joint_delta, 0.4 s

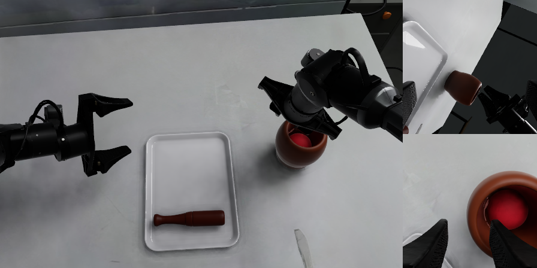R joints 27 97 -68 -12 52 71, 353 -204 134, 29 -6 -96, -70 -70 -16, 37. L joints 8 105 -57 -81 62 13, 373 124 139, 37 -84 -39, 48 -18 86, 99. Camera 17 23 745, 47 -7 -88, -14 -99 0

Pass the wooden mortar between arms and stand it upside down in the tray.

R494531520492462498501 L500500500500500500501
